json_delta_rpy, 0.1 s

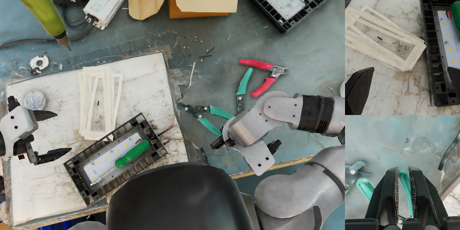R 137 -145 38, 0 1 -100, -43 90 1, 9. L 229 214 93, 12 -73 -68, -96 -27 11, 82. Camera 93 0 663, 20 -5 -98, -23 -97 0

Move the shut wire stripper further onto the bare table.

{"right": {"position": {"x": -0.8, "y": 0.2, "z": -1.2}, "rotation": {"roll": 0.0, "pitch": 0.2, "yaw": 0.0}, "grip": 0.00}, "left": {"grip": 1.00}}
